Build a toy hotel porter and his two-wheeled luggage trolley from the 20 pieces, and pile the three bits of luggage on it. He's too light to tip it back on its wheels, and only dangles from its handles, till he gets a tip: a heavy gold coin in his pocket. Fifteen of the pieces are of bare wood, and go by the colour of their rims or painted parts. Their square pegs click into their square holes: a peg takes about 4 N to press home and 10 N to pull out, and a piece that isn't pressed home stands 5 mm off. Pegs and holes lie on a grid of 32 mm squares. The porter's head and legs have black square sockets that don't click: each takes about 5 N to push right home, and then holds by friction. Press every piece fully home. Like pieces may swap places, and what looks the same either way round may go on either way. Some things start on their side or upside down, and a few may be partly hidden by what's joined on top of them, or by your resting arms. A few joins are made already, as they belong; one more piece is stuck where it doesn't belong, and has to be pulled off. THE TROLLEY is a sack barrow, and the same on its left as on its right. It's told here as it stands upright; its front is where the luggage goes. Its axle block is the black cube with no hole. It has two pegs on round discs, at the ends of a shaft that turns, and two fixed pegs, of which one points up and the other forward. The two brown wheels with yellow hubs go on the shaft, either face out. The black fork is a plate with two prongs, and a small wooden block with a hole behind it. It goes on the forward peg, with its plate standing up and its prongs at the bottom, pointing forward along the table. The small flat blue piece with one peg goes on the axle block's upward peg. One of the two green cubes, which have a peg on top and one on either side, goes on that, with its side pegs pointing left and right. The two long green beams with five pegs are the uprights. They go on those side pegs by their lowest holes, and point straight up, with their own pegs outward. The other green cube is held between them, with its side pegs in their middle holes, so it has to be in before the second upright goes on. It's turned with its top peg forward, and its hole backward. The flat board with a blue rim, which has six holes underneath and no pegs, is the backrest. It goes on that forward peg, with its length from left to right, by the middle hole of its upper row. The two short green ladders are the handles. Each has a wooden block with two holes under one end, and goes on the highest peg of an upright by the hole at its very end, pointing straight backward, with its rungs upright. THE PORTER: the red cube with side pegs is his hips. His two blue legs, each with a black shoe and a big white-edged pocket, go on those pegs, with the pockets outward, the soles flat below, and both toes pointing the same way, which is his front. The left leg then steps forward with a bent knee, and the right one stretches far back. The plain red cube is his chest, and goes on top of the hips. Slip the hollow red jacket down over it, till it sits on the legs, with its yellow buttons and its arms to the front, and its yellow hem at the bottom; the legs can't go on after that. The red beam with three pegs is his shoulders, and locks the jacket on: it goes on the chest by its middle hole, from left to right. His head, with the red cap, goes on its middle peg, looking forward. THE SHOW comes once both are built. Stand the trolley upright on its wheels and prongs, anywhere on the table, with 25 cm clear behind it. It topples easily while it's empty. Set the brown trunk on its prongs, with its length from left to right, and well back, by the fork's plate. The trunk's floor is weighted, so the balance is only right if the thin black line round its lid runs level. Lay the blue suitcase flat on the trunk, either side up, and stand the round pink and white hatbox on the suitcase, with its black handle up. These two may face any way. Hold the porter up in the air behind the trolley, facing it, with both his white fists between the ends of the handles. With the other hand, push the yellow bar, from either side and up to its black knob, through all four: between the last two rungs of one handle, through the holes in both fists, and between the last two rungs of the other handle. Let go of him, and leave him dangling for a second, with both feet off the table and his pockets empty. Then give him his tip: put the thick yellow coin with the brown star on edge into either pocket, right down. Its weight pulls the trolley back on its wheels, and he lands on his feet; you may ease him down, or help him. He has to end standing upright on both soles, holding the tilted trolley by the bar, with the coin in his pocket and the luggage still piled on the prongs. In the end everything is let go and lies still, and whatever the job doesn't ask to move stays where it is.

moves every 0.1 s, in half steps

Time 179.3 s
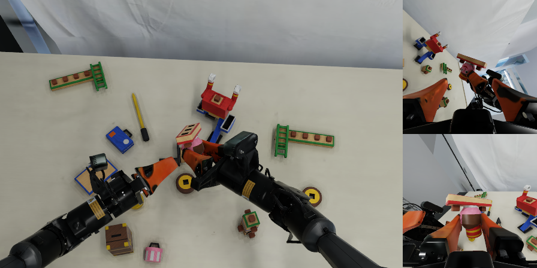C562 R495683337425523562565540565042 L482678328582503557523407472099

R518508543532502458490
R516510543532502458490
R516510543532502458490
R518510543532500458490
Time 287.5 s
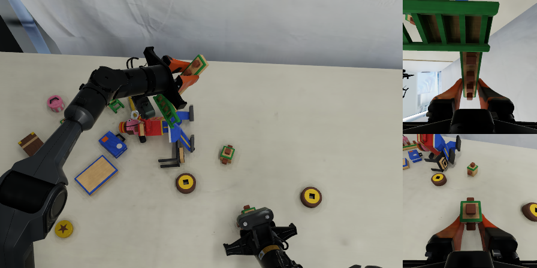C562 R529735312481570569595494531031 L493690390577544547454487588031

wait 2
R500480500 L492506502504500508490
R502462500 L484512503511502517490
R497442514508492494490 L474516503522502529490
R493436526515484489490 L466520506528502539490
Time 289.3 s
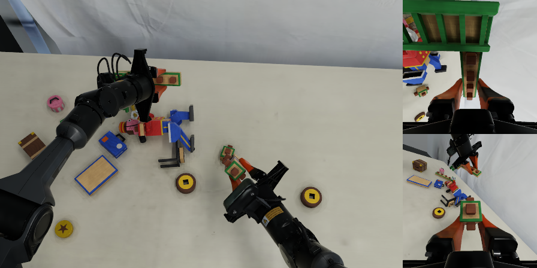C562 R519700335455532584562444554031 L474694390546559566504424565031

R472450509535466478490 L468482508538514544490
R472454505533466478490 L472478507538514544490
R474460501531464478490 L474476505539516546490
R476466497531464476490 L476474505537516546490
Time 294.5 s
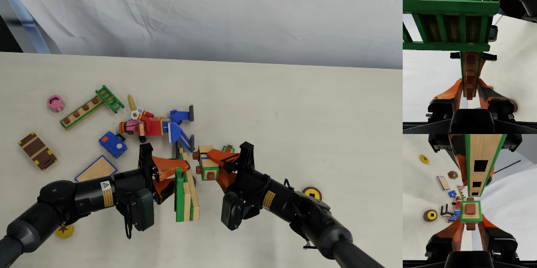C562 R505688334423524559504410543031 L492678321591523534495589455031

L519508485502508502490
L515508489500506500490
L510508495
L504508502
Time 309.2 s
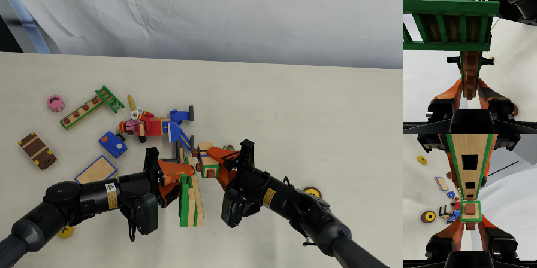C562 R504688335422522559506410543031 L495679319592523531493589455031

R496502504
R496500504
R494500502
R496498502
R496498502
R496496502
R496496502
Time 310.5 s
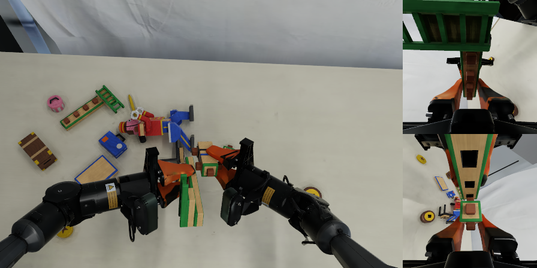C562 R504688336422522559506410542031 L495679319592523531493589455031

R494500496
R496500498
R496500500
hold
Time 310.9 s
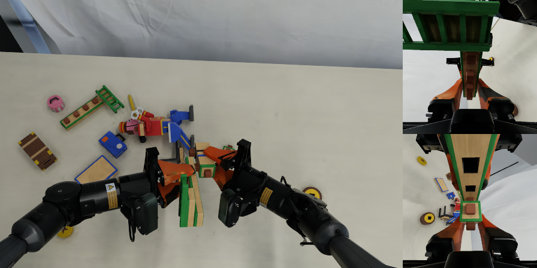C562 R503688335422522558506410542031 L495679319592523531493589455031

R496500502
R494500502
R496502502
hold
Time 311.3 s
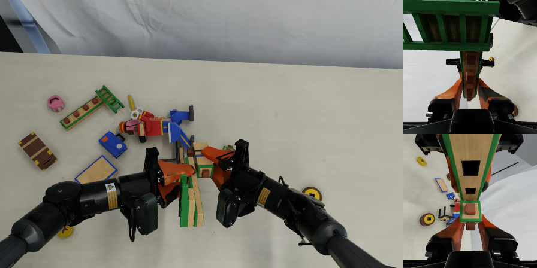C562 R502688335422522558506409542031 L495679319592523531493589455031

hold
hold
R490494495500498502490 L502500496500502500490
R479484487502494504490 L504498492500504498490
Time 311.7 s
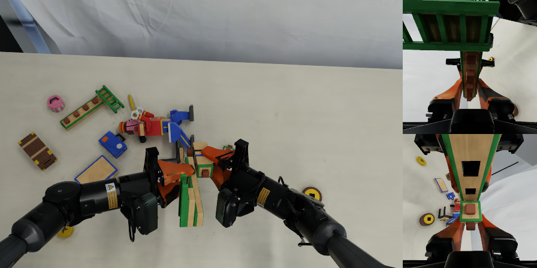C562 R502688335422522558506410542031 L495679319592523531493589455031

R465472476507488510490 L511492479500510496490
R454462466509482514490 L516488469500514494490
R456462466509480512490 L516488467500514494490
R460464470509482512490 L516488469498514494490
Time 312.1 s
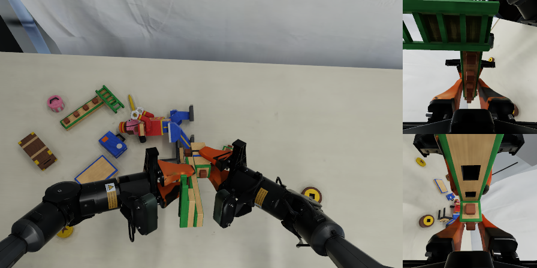C562 R500687335422521558507409542031 L495679319592522531493589456031

R460464470509482512490 L516488471498514494490
R462464470509482512490 L516488471498514494490
R462464470509482512490 L516488471498512494490
R471472478507486510490 L513490479498508494490
R479478483504490508490 L509494485498506496490
R483482487502494506490 L507496490498504498490
R487486491502494504490 L506496492
R492490494500496502490 L504498496498502498490
R496492496500498502490 L502498498498500500490
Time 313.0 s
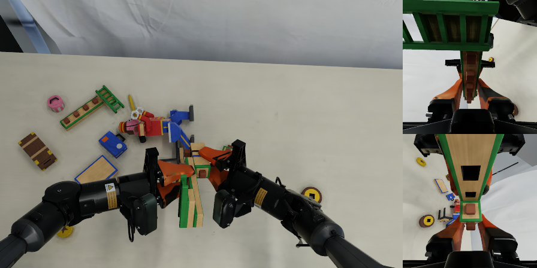C562 R500687335422522558506409542031 L495679319592523531493589456031

R498494500500500500490 L500500500
R502498502498502500490 L500500502
R504502504498502498490 L500500504500498500490
R504502502
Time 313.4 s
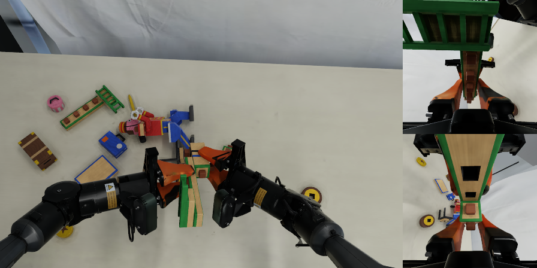C562 R500687335422522558506410542031 L494679319592523531493589455031

R504500502
hold
hold
R502500500500502498516
R502500500500500498516
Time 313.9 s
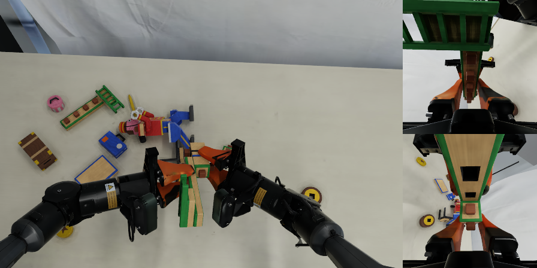C562 R500688335422522559506410542038 L495679319592523531493589455031

R502500500500500500514
hold
hold
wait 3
R517498485
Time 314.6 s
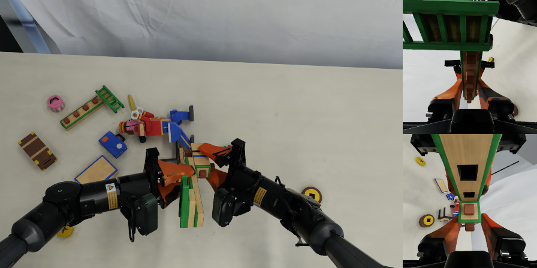C562 R500687335422522559506410542045 L495679319592523531493589455031

R533494474
R555496471490506501500 L489494521502490500490
R569498474480512503500 L480490539504482500490
R552512501470520506500 L467484560508474500490
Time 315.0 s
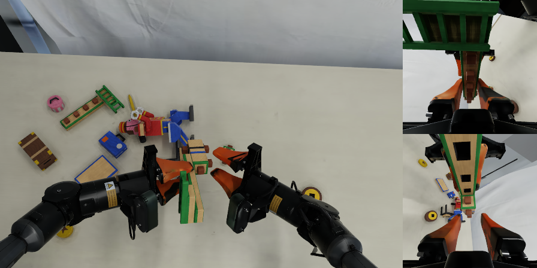C562 R508684331424523560509411546045 L493679322590523536495589456031

R532526528464524506500 L456476572510468499490
R516530535470522506500 L463476560510472497490
R510526542472522505500 L459474558508472498490
R508528546472524507500 L451472561510470499490
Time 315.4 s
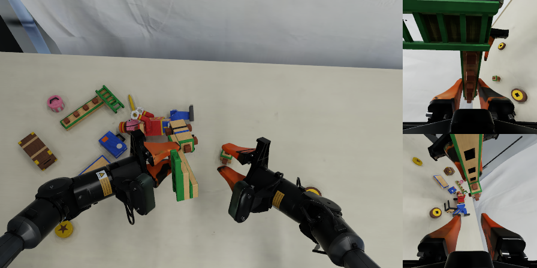C562 R512688336430531565517420557045 L487678333583522551502591458031

R506526544472524507500 L455472554510472499490
R508528546470526510500 L449470553510470499490
R509530548468528510500 L443468555508468500490
R506526540474524509500 L450470545508474500490
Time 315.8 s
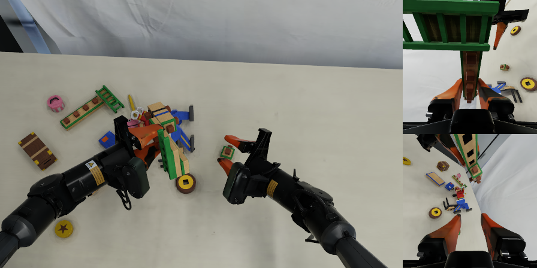C562 R513691342437538568529430565045 L479676343573521565508592461031

R506530542472528509500 L452472539508476500490
R506534544469532512500 L452472535506476500490
R509540548465538514500 L465474524506484500490
R511542548465540514500 L481478513506492500490
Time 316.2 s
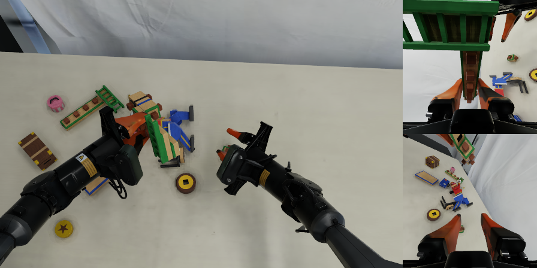C562 R514696348447545572544442569045 L472675348564522573511592463031

R510544544465542514500 L494480502506498500490
R510544542465542514500 L498480498
R508544538465542514500 L500482496
R508546534467542514500 L500482496
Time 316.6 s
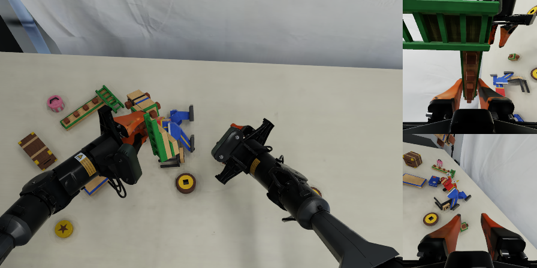C562 R515702354459554573563459566045 L472674349564521574511593464031

R507548528469542514500 L500484498
R507548524469544514500 L500488498
R507548522469544512500 L500494498
R505548518471544512500
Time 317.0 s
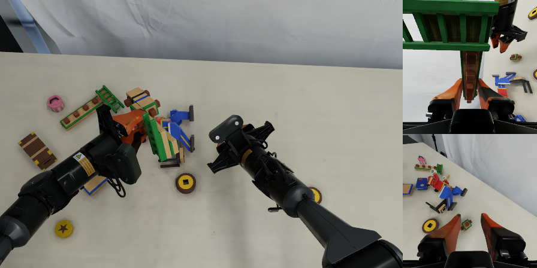C562 R516708358472564571581476554045 L472672348564519574512593466031

R503548514475546511500
R505550512476546509500
R505548510478546507500
R506548506476546507500
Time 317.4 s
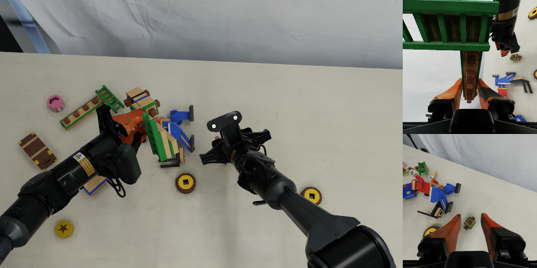C562 R516715360485571569593486535045 L472672348564519574512593466031

R506548500476548507500
R506548496476548509500
R506548492476550507500
R503548488478550507500
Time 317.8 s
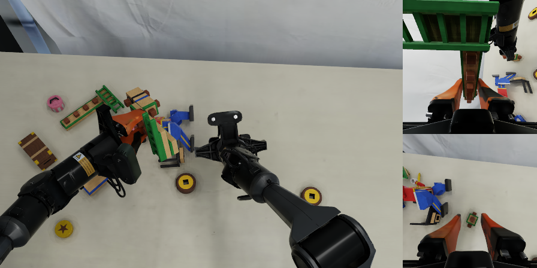C562 R515721359498578562599494511045 L472672348564519574512593466031

R503548484478550505500
R503548480480550505500
R503536484486534501500
R503530482488532501500
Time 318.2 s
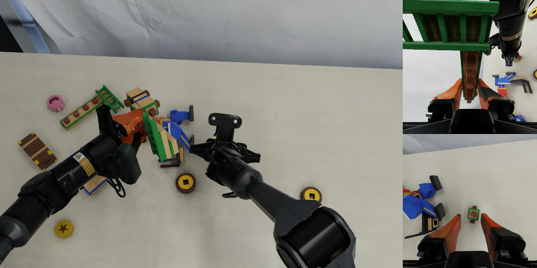C562 R514727357508583555599498488045 L472672348564519574512593466031

R503528482488530499500
R503528482488530499500
R507528488490522499500
R508526494494514496500
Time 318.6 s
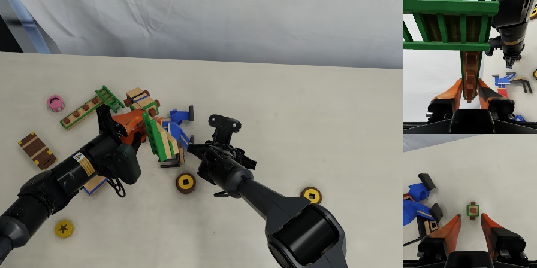C562 R514730355515585550597498475045 L472672348564519574512593466031

R508526498496510496500
R508526500496508496500
R508522500496506496500
R508516500496502494500
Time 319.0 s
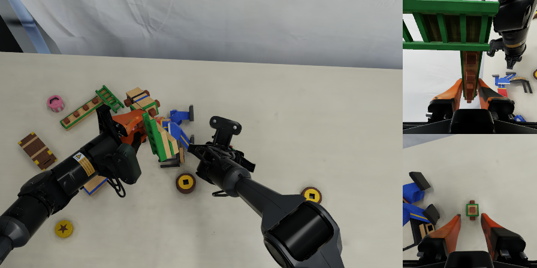C562 R514733355516586548596498471045 L472672348564519574512593466031

R508510500
R508508500
R508508498
R508508498
